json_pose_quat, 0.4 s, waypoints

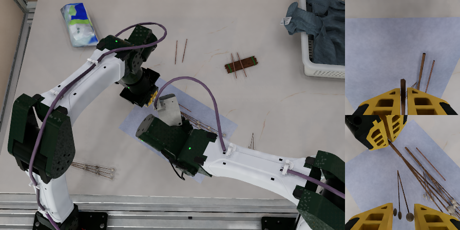R 259 45 101, 62 22 -76, 33 -94 0, 18. L 344 102 78, -2 -20 -98, 84 -53 9, 3. Camera 0 -4 856, 35 5 -93, 3 -100 -4
{"right": {"position": [0.259, 0.045, 0.101], "rotation": [0.061, -0.924, -0.156, -0.344], "gripper": 0.018}, "left": {"position": [0.344, 0.102, 0.078], "rotation": [0.083, 0.872, 0.479, -0.060], "gripper": 0.003}}

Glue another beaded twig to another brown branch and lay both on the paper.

{"right": {"position": [0.253, 0.060, 0.076], "rotation": [0.096, -0.892, -0.145, -0.417], "gripper": 0.000}, "left": {"position": [0.337, 0.106, 0.034], "rotation": [0.053, 0.877, 0.474, -0.061], "gripper": 0.000}}
